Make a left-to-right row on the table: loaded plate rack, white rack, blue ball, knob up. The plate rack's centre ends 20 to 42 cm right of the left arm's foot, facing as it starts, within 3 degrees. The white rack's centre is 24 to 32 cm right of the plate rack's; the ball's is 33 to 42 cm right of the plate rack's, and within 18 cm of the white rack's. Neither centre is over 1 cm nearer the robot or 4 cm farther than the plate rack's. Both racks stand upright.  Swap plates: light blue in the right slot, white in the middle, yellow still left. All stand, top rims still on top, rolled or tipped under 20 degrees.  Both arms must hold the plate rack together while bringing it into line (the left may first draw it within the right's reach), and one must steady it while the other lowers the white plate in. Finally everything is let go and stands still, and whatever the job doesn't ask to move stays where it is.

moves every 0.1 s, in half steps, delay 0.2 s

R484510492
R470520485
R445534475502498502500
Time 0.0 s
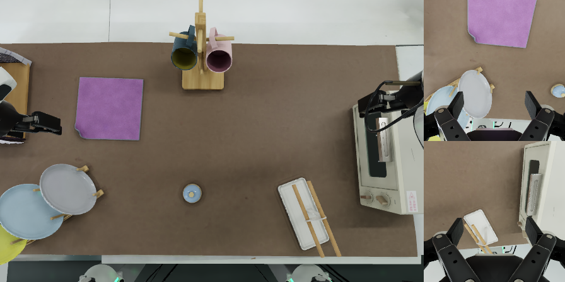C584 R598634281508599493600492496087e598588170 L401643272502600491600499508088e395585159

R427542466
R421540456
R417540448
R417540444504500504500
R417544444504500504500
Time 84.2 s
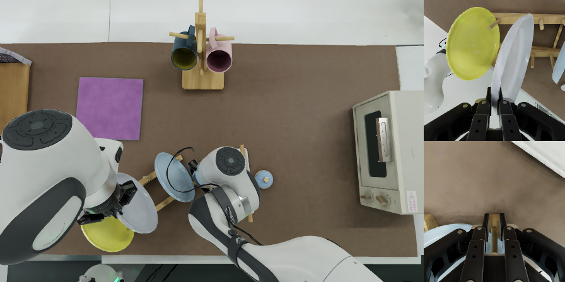C584 R489717238475595482557499418018e577595177 L444649224494589455579532552010e402583148

R502504506 L502568504
R502504504 L500588504
R502504504 L498576500
R502504504 L496570496504500498490
R502504504 L494562496506502498490
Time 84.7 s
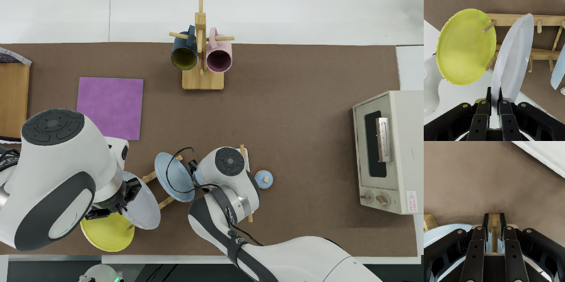C584 R489717238475595482557499418018e577595177 L445656225494589454579532552010e402583149

R502504504 L494556494508502496490
R502504504 L492552490510502494490
R502504504 L490546488510502492490
R502504504 L490538486510502490490
R502504504 L488526482510502490490
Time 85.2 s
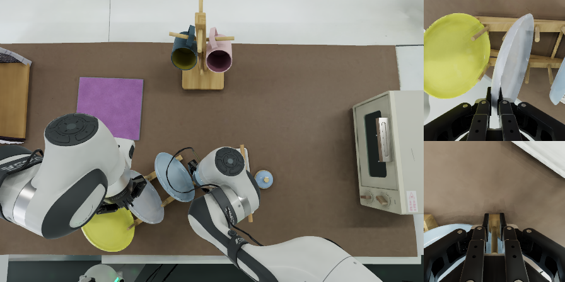C584 R489717239475595482557499418018e577595177 L446666226495589455579531553010e402584150

R502504504 L488522482510502490490
R502504504 L488518482510502488490
R502504504 L486520482512502488490
R502504504 L486520482512500486490
R500504504 L488516484510500488490
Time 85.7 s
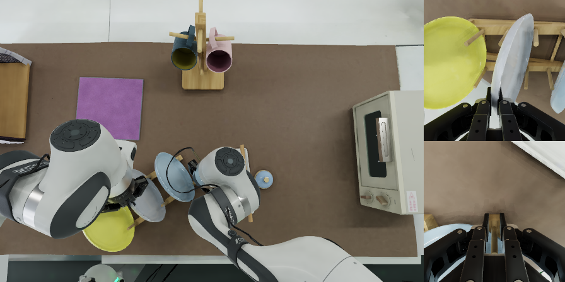C584 R489717239475595482557499418018e577595177 L445670226496590456580529552010e402583149

R500504504 L488510486510500490490
R500504504 L490506486508500492490
R500504502 L490504488508500492490
R500504502 L490504488506500492490
R500504502 L490504488506500492490
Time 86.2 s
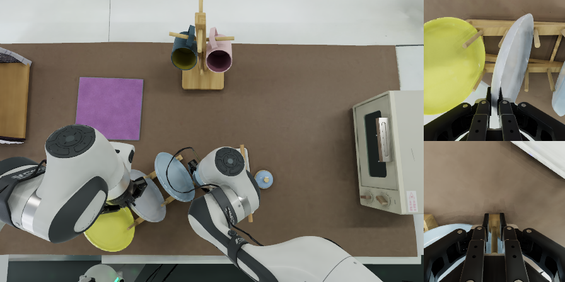C584 R489717239475595482557499418018e577595177 L445672225498591458581526553010e402583146

R500504502 L492504488506500492490
L494502490506502496490
L498502492
L500500494
hold
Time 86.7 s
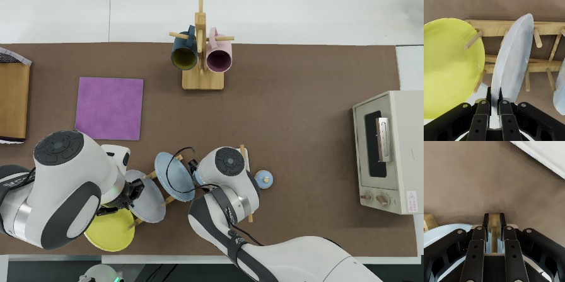C584 R489717239475595482557500418018e577595177 L444672225501592460582522553010e401583143

hold
hold
hold
hold
hold
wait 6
